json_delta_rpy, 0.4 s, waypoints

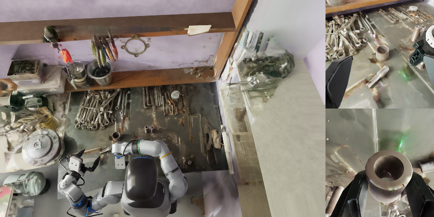R 219 136 72, 23 -1 -97, -2 100 -2, 39. L 164 273 195, 89 -38 -27, -39 -92 3, 82. Camera -105 -47 1119, 49 -2 -87, -1 -100 2

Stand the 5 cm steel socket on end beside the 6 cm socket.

{"right": {"position": {"x": -0.6, "y": -48.1, "z": 37.7}, "rotation": {"roll": 0.3, "pitch": 14.2, "yaw": -23.9}, "grip": 0.32}, "left": {"position": {"x": 0.0, "y": 0.1, "z": 0.1}, "rotation": {"roll": 0.1, "pitch": 0.0, "yaw": 0.0}}}
